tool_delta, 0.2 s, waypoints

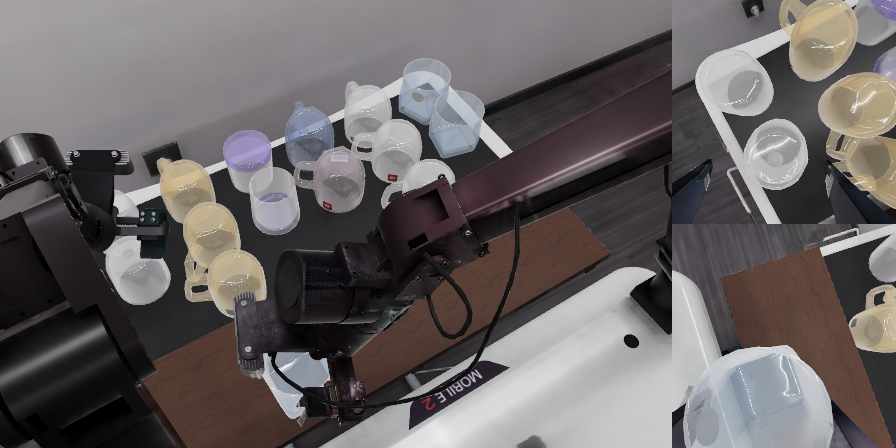R -35 614 225, -44 90 -7, -17 -1 99, 82. L -286 661 414, -2 89 46, 100 2 1, 87. Camera 785, 0 83 55, 100 0 0

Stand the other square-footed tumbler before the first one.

R481525478497501508459 L498505474500496499501
